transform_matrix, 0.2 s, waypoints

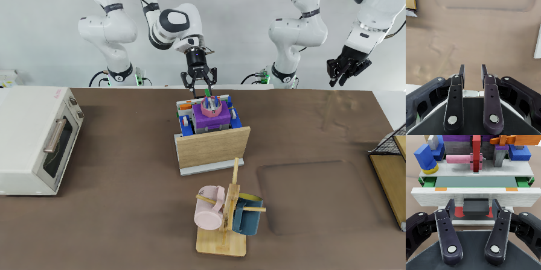R 344 -10 186, 82 18 -54, 20 -98 -1, 58. L 410 430 316, 0 0 -100, 11 -99 0, 28. Camera 1031 -35 884, -58 3 -81, 1 100 2
right matrix: 0.531 0.201 0.823 0.344 0.098 -0.980 0.175 -0.010 0.842 -0.012 -0.540 0.186; gripper: 0.058
left matrix: 0.994 0.109 -0.002 0.410 0.109 -0.994 -0.001 0.430 -0.002 0.001 -1.000 0.316; gripper: 0.028

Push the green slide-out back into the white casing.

right matrix: 0.434 0.191 0.880 0.346 0.087 -0.982 0.170 -0.015 0.897 0.003 -0.443 0.176
left matrix: 0.994 0.109 -0.002 0.410 0.109 -0.994 -0.001 0.430 -0.002 0.000 -1.000 0.316
